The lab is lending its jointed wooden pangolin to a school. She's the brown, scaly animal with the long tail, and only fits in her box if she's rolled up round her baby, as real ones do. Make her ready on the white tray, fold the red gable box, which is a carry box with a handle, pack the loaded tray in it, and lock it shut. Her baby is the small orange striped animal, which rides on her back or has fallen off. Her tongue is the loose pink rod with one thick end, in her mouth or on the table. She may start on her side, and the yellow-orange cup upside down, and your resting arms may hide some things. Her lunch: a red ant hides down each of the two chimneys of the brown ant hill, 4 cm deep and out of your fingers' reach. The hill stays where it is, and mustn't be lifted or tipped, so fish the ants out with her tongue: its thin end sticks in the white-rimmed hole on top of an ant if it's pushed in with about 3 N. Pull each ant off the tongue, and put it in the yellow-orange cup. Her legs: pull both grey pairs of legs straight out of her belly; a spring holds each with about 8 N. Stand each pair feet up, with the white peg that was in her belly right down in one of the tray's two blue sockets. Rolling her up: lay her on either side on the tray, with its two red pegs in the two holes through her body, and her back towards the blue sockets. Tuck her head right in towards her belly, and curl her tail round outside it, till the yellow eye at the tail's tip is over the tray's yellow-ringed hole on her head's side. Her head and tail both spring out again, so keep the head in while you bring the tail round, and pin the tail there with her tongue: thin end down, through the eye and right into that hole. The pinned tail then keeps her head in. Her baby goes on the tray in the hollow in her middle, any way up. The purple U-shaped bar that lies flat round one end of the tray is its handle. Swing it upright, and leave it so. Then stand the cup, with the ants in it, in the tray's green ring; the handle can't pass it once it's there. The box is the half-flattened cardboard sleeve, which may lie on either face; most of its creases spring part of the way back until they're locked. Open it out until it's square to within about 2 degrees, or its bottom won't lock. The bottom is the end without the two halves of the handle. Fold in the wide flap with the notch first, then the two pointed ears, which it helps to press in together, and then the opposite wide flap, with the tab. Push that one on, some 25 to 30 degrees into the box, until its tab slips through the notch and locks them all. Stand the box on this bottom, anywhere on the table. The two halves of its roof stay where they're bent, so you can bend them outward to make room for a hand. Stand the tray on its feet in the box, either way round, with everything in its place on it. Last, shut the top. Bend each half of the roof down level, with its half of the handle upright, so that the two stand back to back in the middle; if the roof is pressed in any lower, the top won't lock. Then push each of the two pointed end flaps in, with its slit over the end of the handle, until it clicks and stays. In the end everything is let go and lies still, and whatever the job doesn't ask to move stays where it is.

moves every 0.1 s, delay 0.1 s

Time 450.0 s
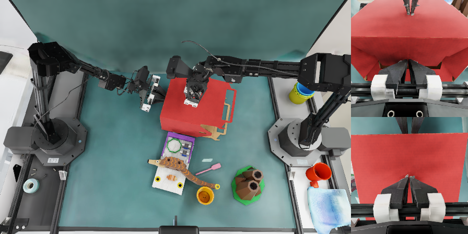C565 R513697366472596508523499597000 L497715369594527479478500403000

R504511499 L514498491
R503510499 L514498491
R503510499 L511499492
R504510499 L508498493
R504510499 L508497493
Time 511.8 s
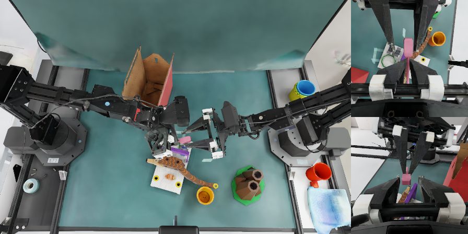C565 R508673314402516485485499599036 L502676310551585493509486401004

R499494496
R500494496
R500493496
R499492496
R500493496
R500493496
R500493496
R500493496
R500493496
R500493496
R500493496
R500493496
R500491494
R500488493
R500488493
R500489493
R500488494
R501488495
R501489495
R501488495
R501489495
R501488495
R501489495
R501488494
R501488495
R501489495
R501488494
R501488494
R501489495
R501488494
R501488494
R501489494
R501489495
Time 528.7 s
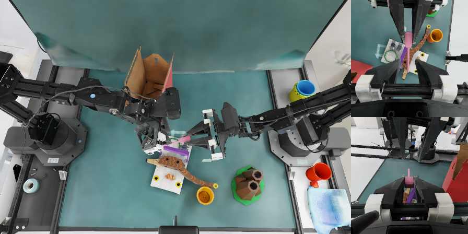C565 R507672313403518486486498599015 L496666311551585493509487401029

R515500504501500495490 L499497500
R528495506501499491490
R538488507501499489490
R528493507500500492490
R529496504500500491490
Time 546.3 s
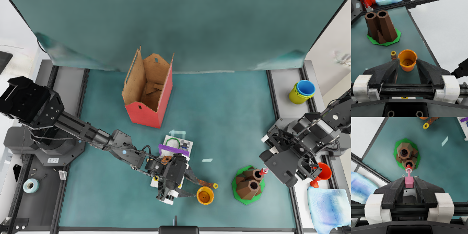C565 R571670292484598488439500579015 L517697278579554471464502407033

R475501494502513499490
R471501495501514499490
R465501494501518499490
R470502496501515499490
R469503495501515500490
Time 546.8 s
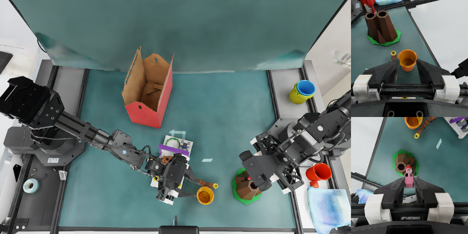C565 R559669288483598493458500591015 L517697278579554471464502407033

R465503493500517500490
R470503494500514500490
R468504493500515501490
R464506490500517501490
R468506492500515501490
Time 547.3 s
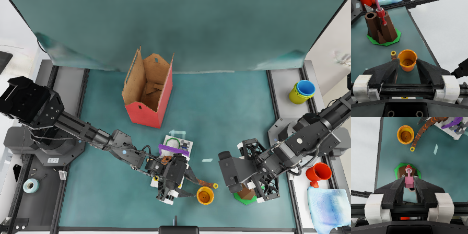C565 R547670284482598496479500598015 L517697278579554471464502407033

R468507492500515501490
R465508490500517502490
R469508492500514502490
R473511495500510501490
R477513498501508501490
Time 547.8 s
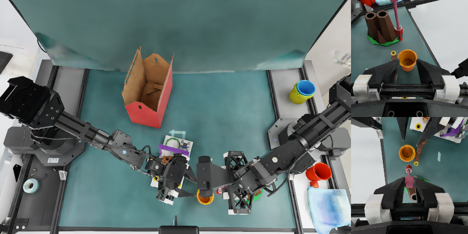C565 R535674278480598500501500600015 L517697278579554471464502407033

R483511500501506501490
R488511502500504501490
R491511503
R492512505
R495510506
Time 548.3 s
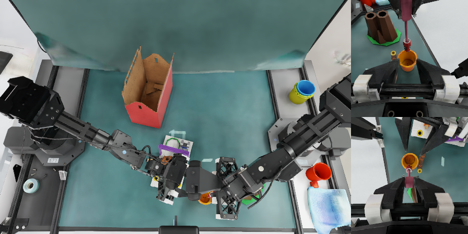C565 R529679275479598501507501600015 L517697278579554471464502407033

R497510507
R498510506
R498512507
R498512507
R498513507
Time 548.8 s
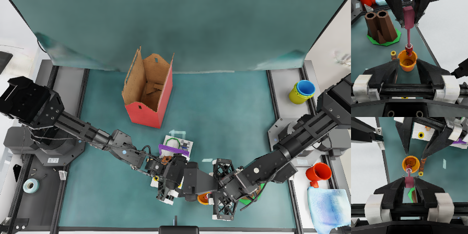C565 R527682275479598501507501600015 L517697278579554471464502407033

R499510508
R499507507
R500504508
R500504507
R500504507
R500504507
R500503507
R500503507
R500503507
R500503507
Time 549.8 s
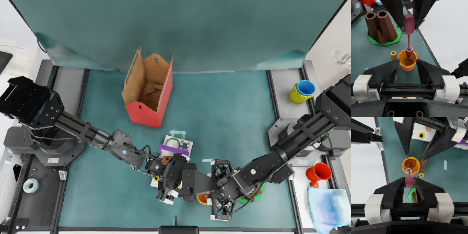C565 R527684275479598501507501600015 L517697278579554471464502407033

R500502506
R500502505
R501501505
R501501505
R500501505
R501501505
R501501505
R501501505
R501501505
R501501504
R500500504
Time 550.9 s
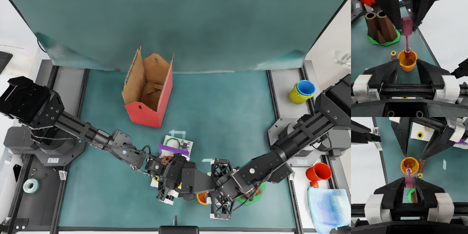C565 R527685276479598501507500600015 L517697278579554471464502407033

R500499502
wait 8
L507505499
L512510497
L518513496
L519512496499499499500
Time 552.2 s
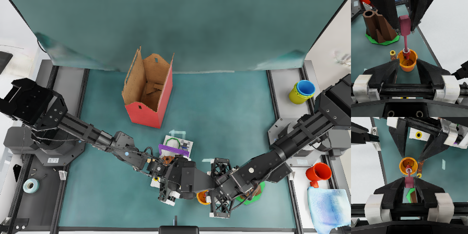C565 R527685277480598502508500600015 L519700277578555471464502407033

L515508498
L514504499
L514503499
L511502500
L510500500
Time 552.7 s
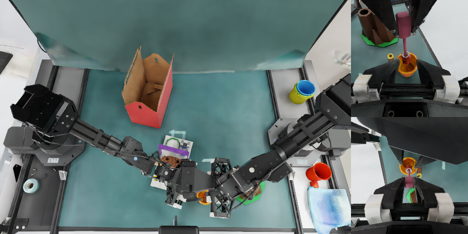C565 R527685277479598502508500600015 L523704275578555471465501406033

L510500500
L510501500
L510501500
L511500500
L511500500
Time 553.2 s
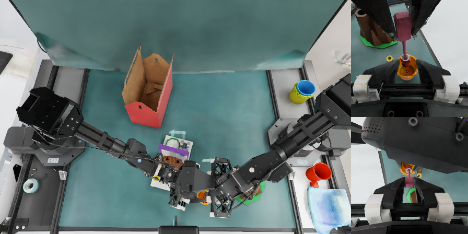C565 R527685277479598502508500600015 L526706275579555471465501406033

L509498501
L506498502
L504497502
L504497503
L504497503
L504497503
L504497502
L503497502
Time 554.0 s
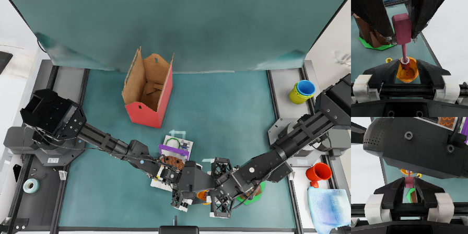C565 R527685277479598502508500600015 L528707274579554471464501407033

L502498503
L502498502
L502498502
L502498502
L502498502
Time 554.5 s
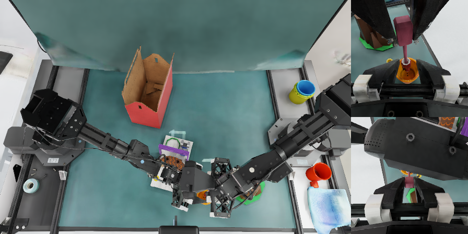C565 R527685277479598502508500600015 L528706274579554471465501406033

L502498502
hold
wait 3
L499500500500500500466
L500500500501500500466
L499500500501500500479
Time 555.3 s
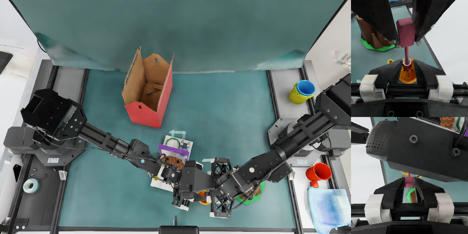C565 R527685277480598502508500600015 L528706275579554471465501406019

L499500499500500500483
L500499499500500500483
L500499499500501500483
hold
hold
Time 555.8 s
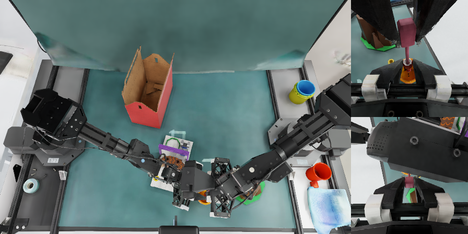C565 R527685277480598502508500600015 L529706275579554471466501406017

hold
hold
R499495500
R500490500
R499485500
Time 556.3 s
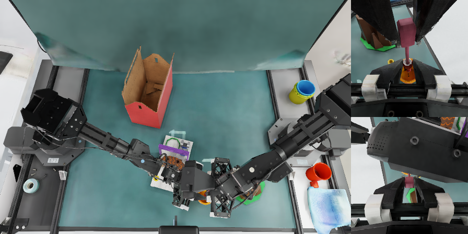C565 R527685277480598502508500600015 L529706275579554471465501406017

R499482499
R498478499 L498501497
R499477499 L498501497
R498481498 L498501497
R499483498 L498501497
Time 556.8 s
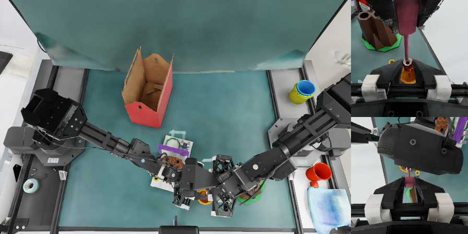C565 R527678277480598503508499600015 L529706275579554471465501406017

R498485498 L498501497
R498485498 L497502497
R499486498 L498501497
R499486497 L498501498
R499487497 L498501497
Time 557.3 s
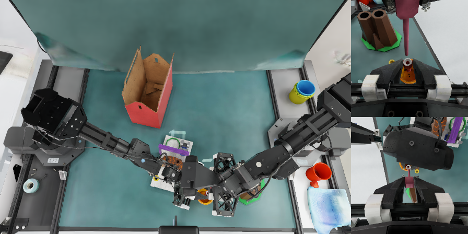C565 R527674278480598503509499600015 L529706275579554471465501406017

R499488497 L498501497
R499491497 L498501497
R499494497 L498501498
R499496497 L498501497
R499496497 L498501498
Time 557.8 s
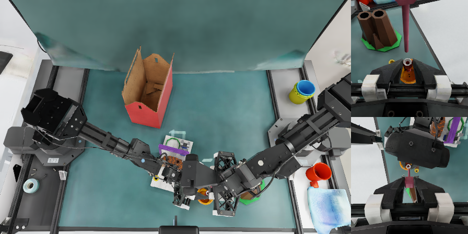C565 R527671278480598503509499600015 L529706275579554471465501406017

R499496497 L498501498
R499496497
R499497497
R499497497
R499497497 L498501499
R499497497
R499497498
R499497497
R499497498
R499497498
R499497497
R514496502500494499490 L501503500
R528495507500488498490 L501507500
R530496507500488498490 L501510500
R532498507500487498490 L499515501
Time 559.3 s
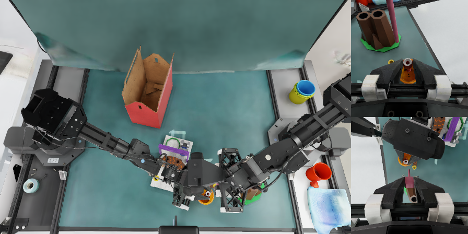C565 R532669280480598501501499600015 L529706275579553471465502406017

R537500507501485498490 L499517500
R533501505501487499490 L499516501
R534502505500487499490 L500511501
R538504506500485498490 L500508501
R532504505500486498490 L500506501
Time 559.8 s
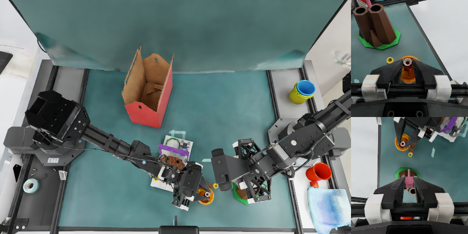C565 R545668285481598498482499598015 L529710275579553471465501406017

R533506505500486498490 L500505501500499501514
R536509506500484499490 L500505501500499501511
R527508503500488499490 L500505500500499501509
R528510503500488498490 L499505500
R531513505501486498490 L499505499
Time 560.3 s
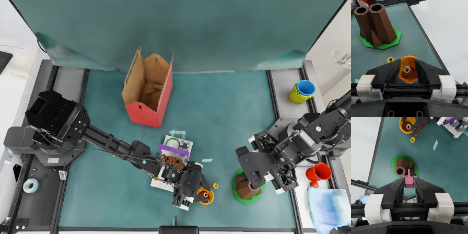C565 R558668289481598493463499593015 L529710275580553472465502406026

R537515506501483498490 L499505500
R538516506501482498490 L499505500
R537518506501481498490 L496497501
R537518507500481499490 L493487502
R525514503500487499490 L491478504
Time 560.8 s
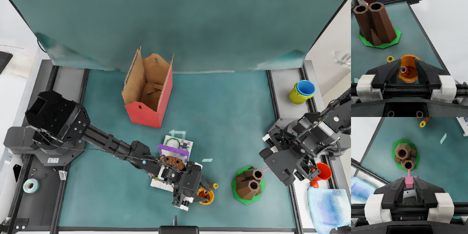C565 R573672294482598488441499581015 L528710275579554472465502406027

R512510499501494498490 L490470503
R504508497502498497490 L493477502
R502507496502498497490 L491482504
R501507496502499497490 L489486505
R501506496501499497490 L488485505
